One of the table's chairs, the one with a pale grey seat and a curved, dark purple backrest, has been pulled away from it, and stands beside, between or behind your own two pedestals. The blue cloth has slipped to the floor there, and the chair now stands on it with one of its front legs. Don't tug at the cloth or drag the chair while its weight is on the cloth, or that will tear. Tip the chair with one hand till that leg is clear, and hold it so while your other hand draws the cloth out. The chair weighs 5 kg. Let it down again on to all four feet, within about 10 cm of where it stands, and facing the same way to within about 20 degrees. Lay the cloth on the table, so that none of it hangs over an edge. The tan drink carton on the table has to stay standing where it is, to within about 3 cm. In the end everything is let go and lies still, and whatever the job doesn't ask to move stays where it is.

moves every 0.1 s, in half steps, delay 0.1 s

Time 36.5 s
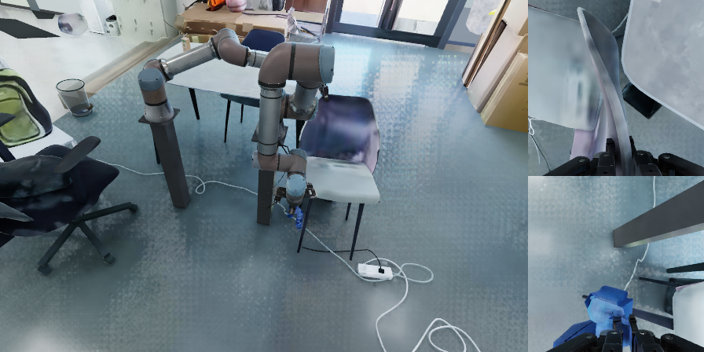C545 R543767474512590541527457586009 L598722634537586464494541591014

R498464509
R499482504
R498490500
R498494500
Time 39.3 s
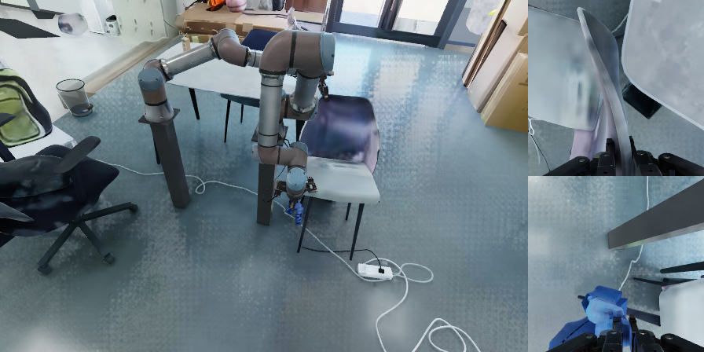C545 R543762476512590542528457586009 L598722634537586464494541591014

hold
hold
hold
hold
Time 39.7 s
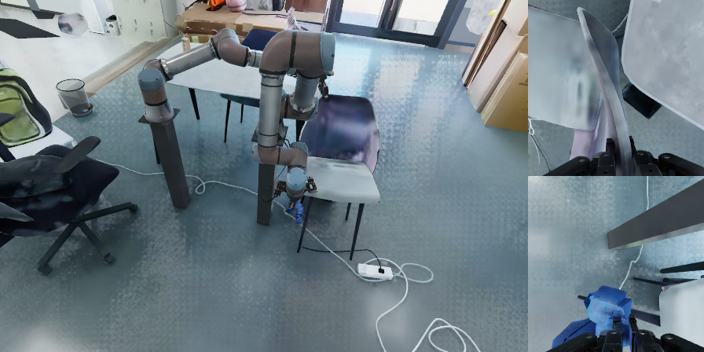C545 R543762476512590542528457586009 L598722634537586464494541591014

hold
hold
hold
hold
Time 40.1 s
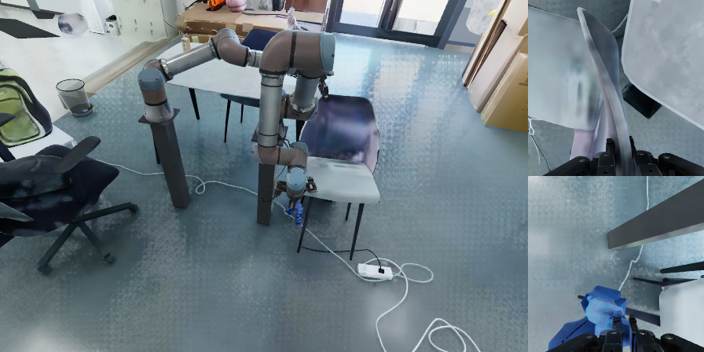C545 R543762476512590542528457586009 L598722634537586464494541591014

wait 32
L498496488
L496492476504500501490
L495492474
L495488462
L494488458506500499490
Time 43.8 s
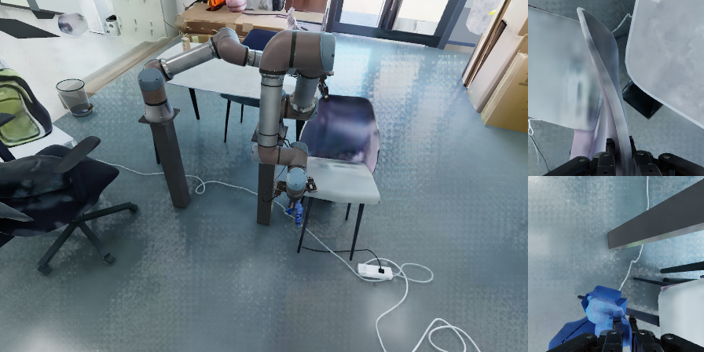C545 R543762475512590542528457586009 L598721632537586465493540591014

L494486454506500499490
L493486450508500499490
L495488460506500499490
L494488458506500499490
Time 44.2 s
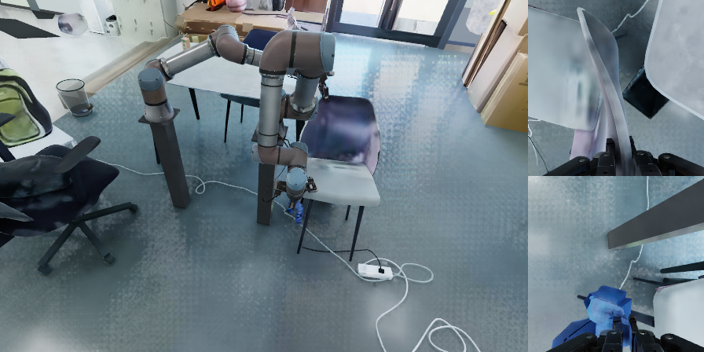C545 R543762475512590542528457586009 L597720628537587467493538592014

L494490458
L494488454506500501490
L493488452506500501490
L494490458506500501490
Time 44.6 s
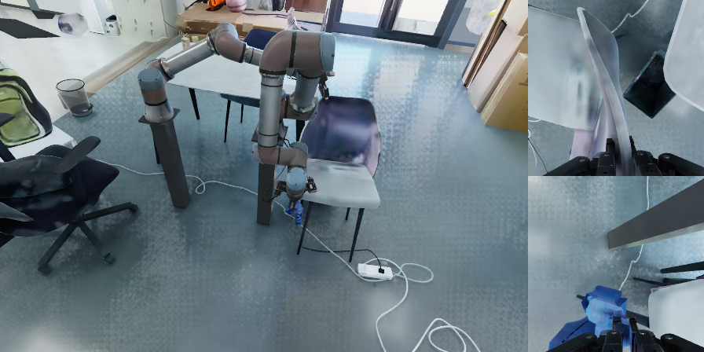C545 R543762475512590542528457586009 L597718624537587469494536593014

L494490456506500499490
L494490456506500499490
L493490452508500499490
L493490452508500499490
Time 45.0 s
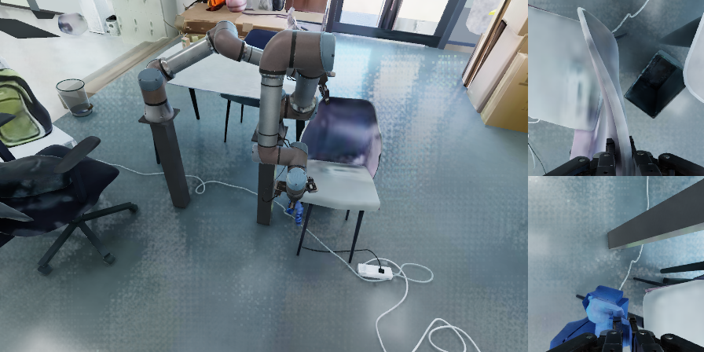C545 R543762475512590542528457586009 L596717618538588471494534594014

L491490451508500499490
L491490451508500501490
L492492459
L493492463
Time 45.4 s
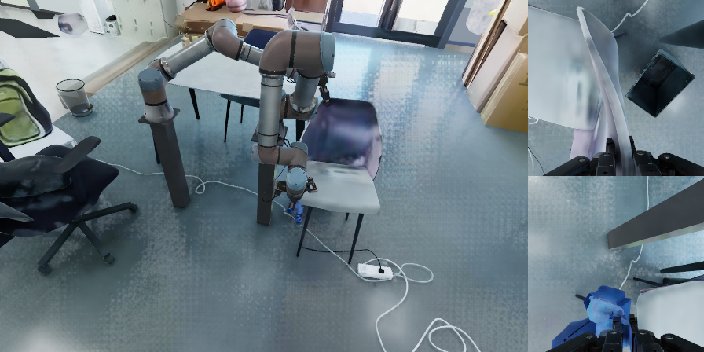C545 R543762475512590542528457586009 L595716612538589474494531595014

L494494467504500501490
L495494470
L495496472
L494496479504500499490
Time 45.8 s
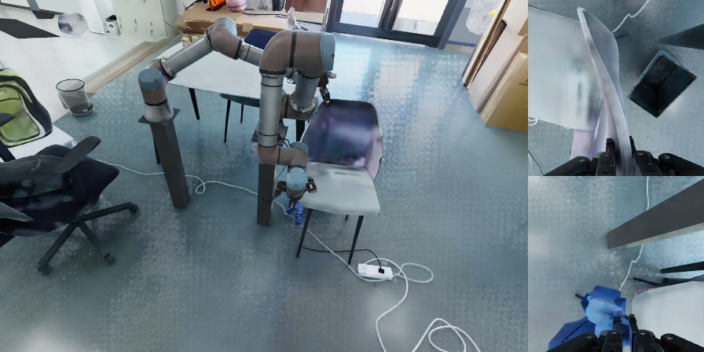C545 R543762475512590542528457586009 L595715609538589475494529595014

L494498481
L494496487502500500535
L495494493502500500535
L484470503500500500535
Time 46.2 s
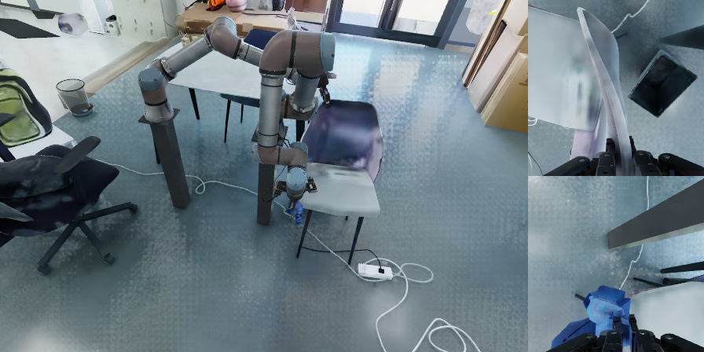C545 R543762475512590542528457586009 L594714607538589476494528596014

L476448511500500500535
L464418517500500500531
L459394522500500500514
L466414514
